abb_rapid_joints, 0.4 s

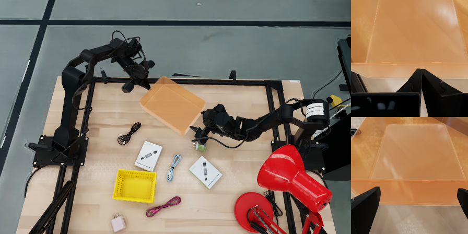R joints -12 101 31 36 19 12, 144 -76 56, 50 70 -52, 82 -58 0, 79. L joints 62 130 97 -61 45 98, 302 150 58, -39 -59 -70, -83 56 -1, 0. Camera -306 21 1031, 43 0 -90, 2 -100 1
T_ROB_R: MoveAbsJ [-12.2,100.6,31.1,36.1,19.3,11.9], vmax, fine, tool0;
T_ROB_R: g_MoveTo 78.9;
T_ROB_L: MoveAbsJ [62.0,129.9,96.5,-61.1,45.5,97.7], vmax, fine, tool0;
T_ROB_L: g_MoveTo 0.0;

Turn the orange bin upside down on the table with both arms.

T_ROB_R: MoveAbsJ [-12.3,97.7,32.5,33.3,19.6,12.0], vmax, fine, tool0;
T_ROB_R: g_MoveTo 79.6;
T_ROB_L: MoveAbsJ [60.8,129.1,97.8,-63.4,45.9,97.8], vmax, fine, tool0;
